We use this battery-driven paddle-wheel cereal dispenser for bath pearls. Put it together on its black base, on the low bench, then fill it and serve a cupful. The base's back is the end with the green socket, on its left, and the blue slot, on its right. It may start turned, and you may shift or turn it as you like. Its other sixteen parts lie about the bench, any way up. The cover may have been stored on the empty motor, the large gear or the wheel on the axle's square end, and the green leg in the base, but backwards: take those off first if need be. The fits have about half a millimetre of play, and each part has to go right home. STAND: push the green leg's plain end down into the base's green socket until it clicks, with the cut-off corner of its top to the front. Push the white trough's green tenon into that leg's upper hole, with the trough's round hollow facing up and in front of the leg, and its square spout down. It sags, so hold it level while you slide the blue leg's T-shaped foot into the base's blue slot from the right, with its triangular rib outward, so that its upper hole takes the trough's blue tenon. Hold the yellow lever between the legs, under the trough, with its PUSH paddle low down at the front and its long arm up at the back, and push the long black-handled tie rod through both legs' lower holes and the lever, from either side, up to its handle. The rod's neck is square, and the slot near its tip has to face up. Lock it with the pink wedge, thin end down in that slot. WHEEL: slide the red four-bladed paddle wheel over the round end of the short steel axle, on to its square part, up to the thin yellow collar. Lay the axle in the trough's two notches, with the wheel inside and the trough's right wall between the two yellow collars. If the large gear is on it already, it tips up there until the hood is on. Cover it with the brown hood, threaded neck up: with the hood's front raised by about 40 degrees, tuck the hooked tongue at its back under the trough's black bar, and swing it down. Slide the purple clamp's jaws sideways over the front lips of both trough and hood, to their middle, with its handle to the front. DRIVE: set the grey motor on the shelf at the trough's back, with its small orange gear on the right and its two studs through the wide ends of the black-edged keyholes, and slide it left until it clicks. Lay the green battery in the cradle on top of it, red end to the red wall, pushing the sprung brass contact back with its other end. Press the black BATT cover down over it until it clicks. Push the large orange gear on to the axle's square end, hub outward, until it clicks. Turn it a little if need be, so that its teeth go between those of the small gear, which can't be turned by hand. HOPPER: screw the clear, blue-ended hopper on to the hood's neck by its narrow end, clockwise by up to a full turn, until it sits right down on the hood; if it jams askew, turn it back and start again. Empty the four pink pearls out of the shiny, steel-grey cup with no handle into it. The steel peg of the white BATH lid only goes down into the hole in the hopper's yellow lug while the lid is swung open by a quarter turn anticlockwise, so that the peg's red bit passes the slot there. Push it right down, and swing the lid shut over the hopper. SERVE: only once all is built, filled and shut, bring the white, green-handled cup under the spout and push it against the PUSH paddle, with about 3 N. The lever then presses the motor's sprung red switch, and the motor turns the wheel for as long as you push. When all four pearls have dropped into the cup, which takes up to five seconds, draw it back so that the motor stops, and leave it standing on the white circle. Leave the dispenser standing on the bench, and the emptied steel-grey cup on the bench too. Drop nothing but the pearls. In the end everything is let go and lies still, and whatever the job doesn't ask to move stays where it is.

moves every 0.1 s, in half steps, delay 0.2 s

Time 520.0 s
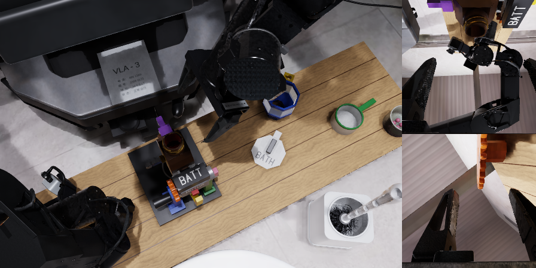C569 R413677263414543471551580469049 L496633307457586473545495411087

hold
hold
hold
hold
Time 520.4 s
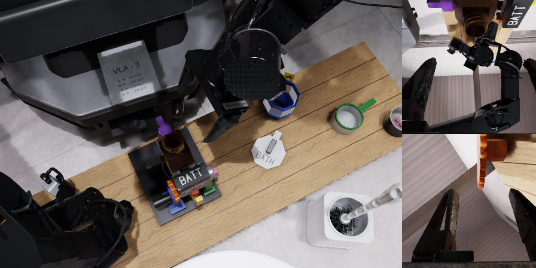C569 R412677262415543471551580468049 L496633307457586473545495411087

R487506495500500500483
R476510491500500500483
R471510492499502502489
R481506495
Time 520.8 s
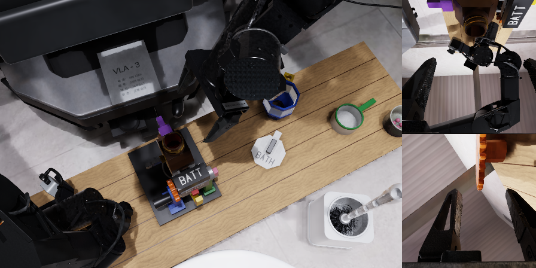C569 R411678262415543470551580469038 L496633307457586473545495411087

R486506497
R486506497
R485506495
R487506495
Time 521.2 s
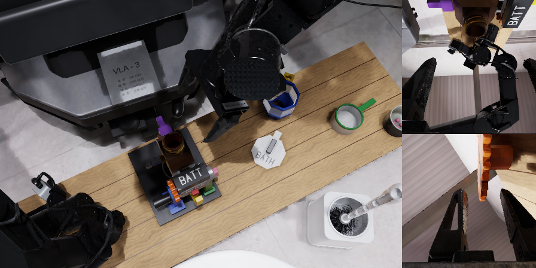C569 R407680261414542471550581469032 L496633307457586473545495411087

R490504498
R490502498
R491504497
R493502495498500499468
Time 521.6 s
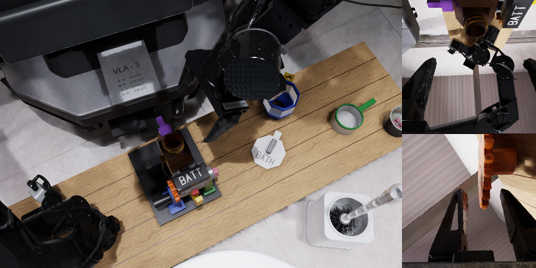C569 R405681260414542471550580469032 L496633307457586473545495411087

R496500499498500499468
R500498500500500500482
R500500500502500501495
R500500500500500500495
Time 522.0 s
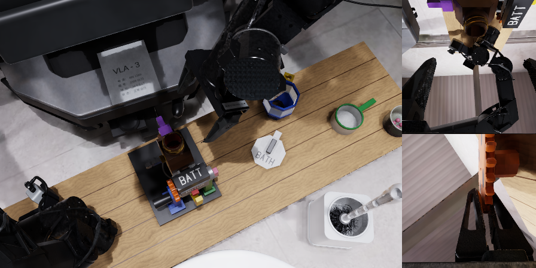C569 R404681259414542470551580468005 L496633307457586473545495411087

R500500500500500500495
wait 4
R501482503
R503462503
R517452511486510486495
R536456519472518473495
R547468528462524463495
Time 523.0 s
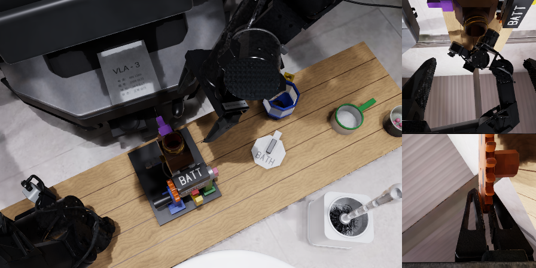C569 R404677259414542471551579465005 L496633307457586473545495411087

R551478531459528462495
R552484533459530460495
R552486533461532460495
R552484533462534459495
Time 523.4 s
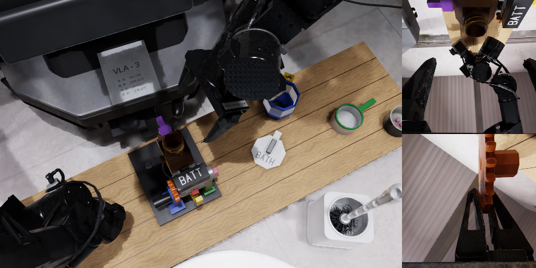C569 R412672264421555473557551436006 L496633307457586473545495411087

R552484533464534459495
R554484534466536460495
R554484534468538459495
R554484534471540458495
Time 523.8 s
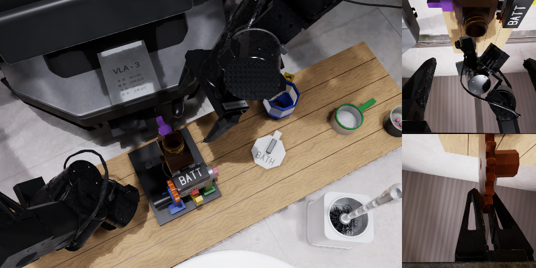C569 R422669270432568474547514413006 L496633307457586473545495411087

R554484534471542458495
R554484534474542459495
R553484536477544458495
R554484534480546456495
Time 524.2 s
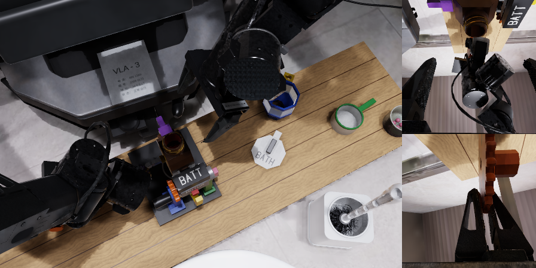C569 R433667277446580476518483403006 L496633307457586473545495411087

R554484534481546457495
R554484534485546459495
R553484536488548457495
R555482537490550456495
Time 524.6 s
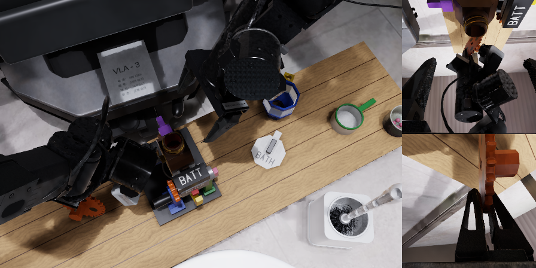C569 R443664283463591478477469408006 L496633307457586473545495411087

R555482537494548457495
R555482537498548459495
R553484536500550458495
R554486539502550458495
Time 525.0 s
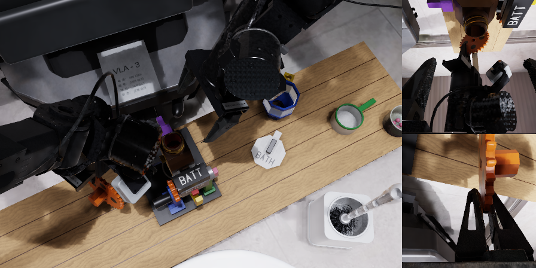C569 R454661290484597482437476426006 L496633307457586473545495411087

R553488540504550459495
R546498531503530474495
R535508521502510490495
R524510515
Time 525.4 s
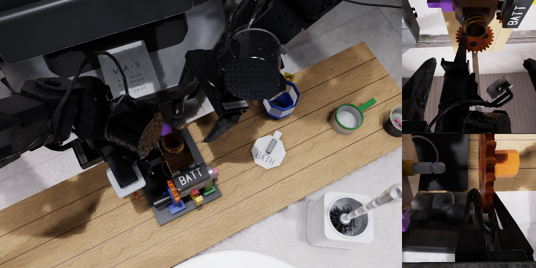C569 R465659296506599484412497453005 L496633307457586473545495411087

R522502510
R514498507
R513498505
R508498503
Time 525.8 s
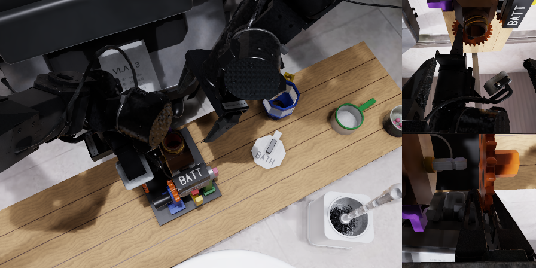C569 R469661299507599485411500455006 L496633307457586473545495411087

R506498502
R504498501
R504498499
R504498499
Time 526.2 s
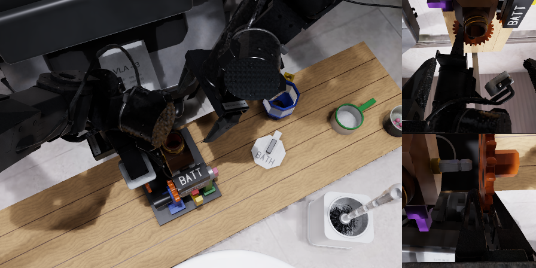C569 R469660299508599485411500455005 L496633307457586473545495411087

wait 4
R504500501
R505500504
R505500504
R505500504
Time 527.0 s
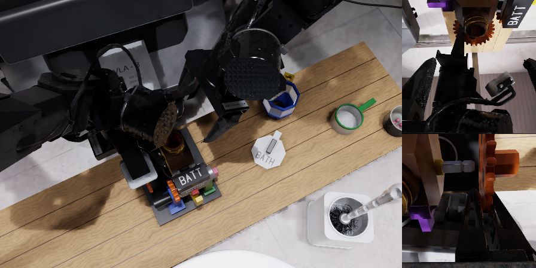C569 R470660299508599485411500455005 L496633307457586473545495411087

R506500502
R506498502
R507500505
R511500506
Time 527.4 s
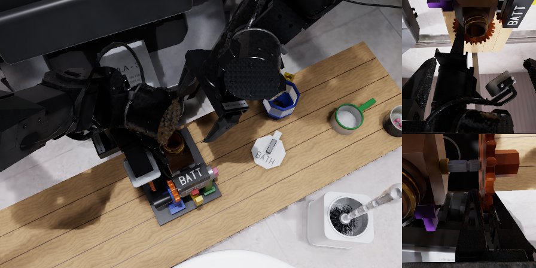C569 R471660300508599485411500455005 L496633307457586473545495411087

R512500507
R512500507
R512500507
R511500506
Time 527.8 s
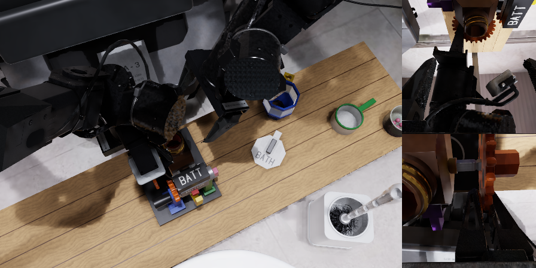C569 R473660301508599485411500455006 L496633307457586473545495411087

R507500505
hold
hold
hold
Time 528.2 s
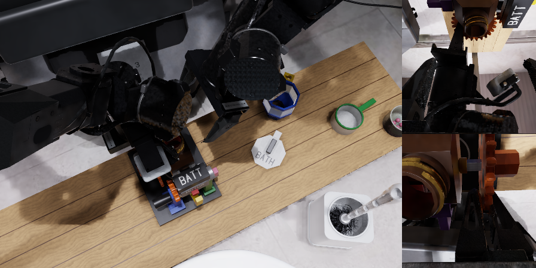C569 R475660302508599485411501455006 L496633307457586473545495411087

hold
R500500500500500500514
R500500500500500500510
R500500500500500500507
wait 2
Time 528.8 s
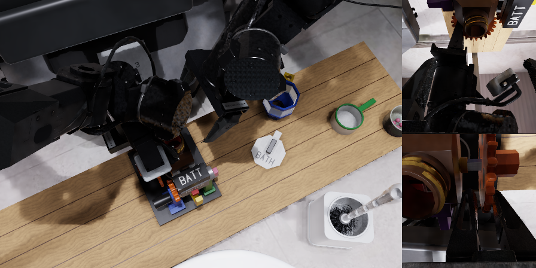C569 R475660302508599485411500455015 L496633307457586473545495411087

hold
R497490501
R497478503
R494458504501506498500
R495444502501514496500
R496454494508534490509
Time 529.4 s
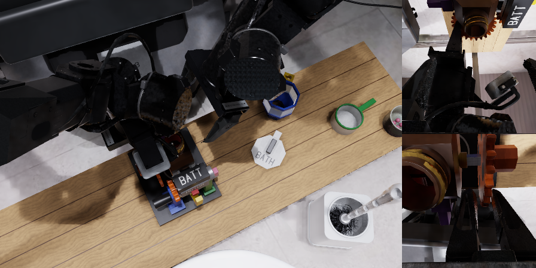C569 R474658303507599485410500456015 L496633307457586473545495411087

R496474488514550486509
R493484485514558486512
R490484486514560486507
R490482488516558486510
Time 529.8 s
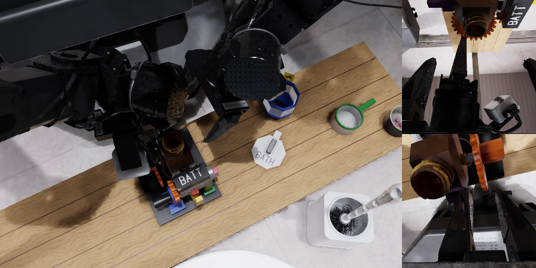C569 R475650302511599488402509483024 L496633307457586473545495411087

R490482486516558486507
R491484484516560486510
R490484486516560486507
R490484486516558486506
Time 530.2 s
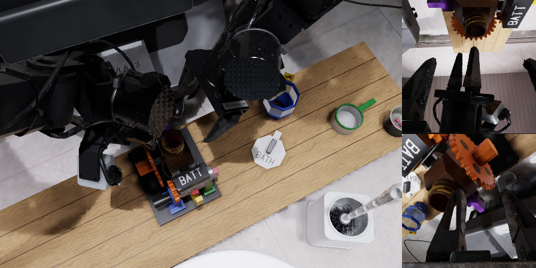C569 R474646299517598493406519528036 L496633307457586473545495411087

R492482487516558486500
R490482486517558487500
R490482486518558485500
R491518490515546488500
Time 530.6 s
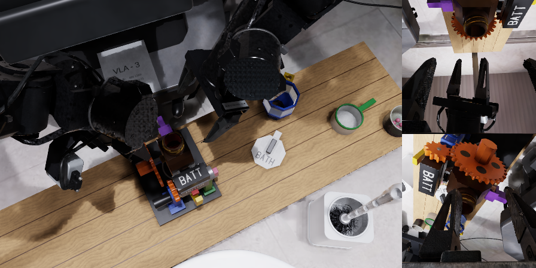C569 R473643297524597495429521567042 L496633307457586473545495411087

R489552494513534494500
R489582500508516501500 L489524496500500500487
R490594503 L478546490500500500487
R496566501 L474562489503500499479
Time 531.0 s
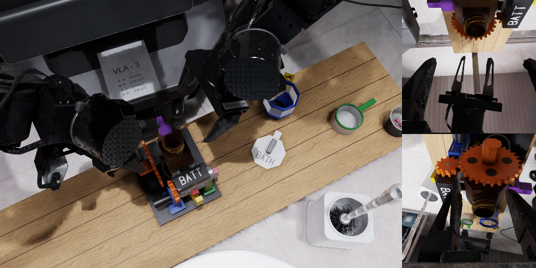C569 R473646294531595496455518587043 L495633306457586473545495411084

R498536499499500502500 L478562486503498499486
R503508497 L489540490501498498492
L499518496
L503502497
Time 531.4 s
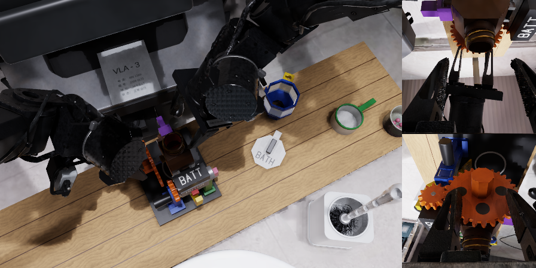C569 R473658295529596496455517588043 L490643305457586474545496411061

L504500495
L503500497
L503500497
L503500497
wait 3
R503516499501500498494 L494512494500500500493
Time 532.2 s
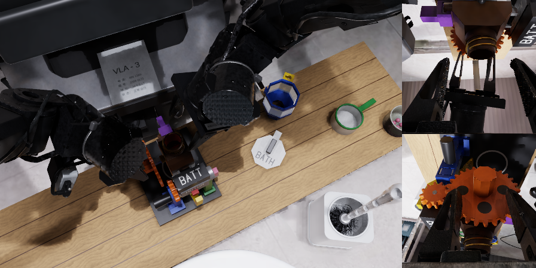C569 R473657295530595496455517587043 L490644304457587474545495411061

R506526500501500496494 L489524490500500500493
R502532501 L486530491
R502526501 L488528498
R503520497501502498500 L491522497
R503514497 L492516497
